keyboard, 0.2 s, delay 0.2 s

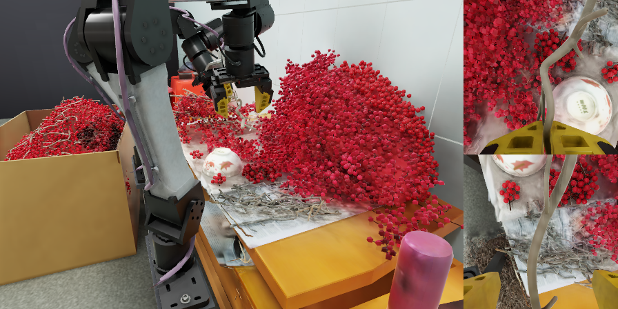R 21 154 636, 5 97 24, 98 -10 18, 65. L -17 171 827, 52 78 -34, -73 20 -66, 3. Camera 368, 0 37 93, 100 1 0

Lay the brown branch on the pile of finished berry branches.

R> a7 r5 w8 i2 q1 j1 L> a8 f3 w22 q1 x3
